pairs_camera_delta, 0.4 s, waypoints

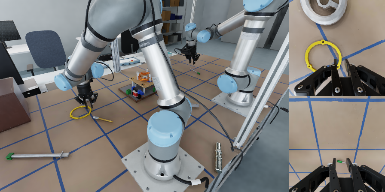R 415 -293 1229, 27 67 69, -64 -41 65, 34. L -352 67 907, 1 84 54, 97 -14 19, 27. Camera 579, -1 -84 -54

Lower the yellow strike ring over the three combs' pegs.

R: position x=+0 y=+0 z=+0 grip=-1 | L: position x=+1 y=+21 z=+14 rotation rx=-0.1 ry=+0.1 rz=-0.1 grip=+1
